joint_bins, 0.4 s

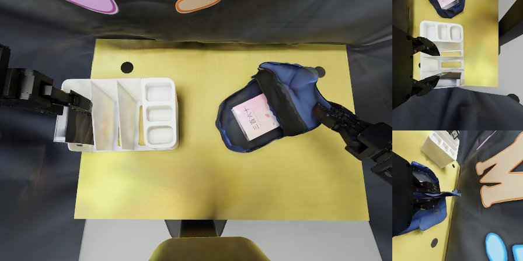R joints 60 -26 -36 -135 -38 20 29, 287 -330 272, 77 41 -49, 39 -91 -15, 10. L joints -89 85 -100 -121 -26 -52 -67, 279 322 285, -1 -2 -100, 1 100 -2, 66. Camera 159 19 700, 15 -2 -99, -1 -100 2

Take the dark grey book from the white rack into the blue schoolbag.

128 128 128 128 128 128 128 9 126 135 130 138 121 111 137 158
